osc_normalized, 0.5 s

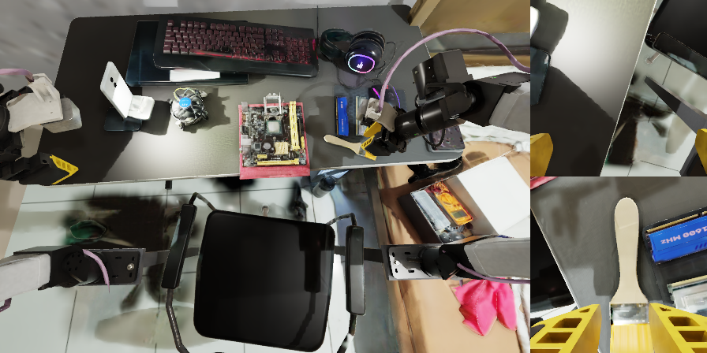R 298 -267 60, 13 41 -90, 93 -35 -3, 32. L 227 367 187, 8 -23 -97, -93 -38 1, 94. Camera 56 5 547, 29 -2 -96, -1 -100 1

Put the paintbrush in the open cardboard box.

[0.021, 0.057, -0.113, -0.001, 0.000, -0.005, 0.33, 0.000, 0.000, 0.000, 0.000, 0.000, 0.000, -1.00]
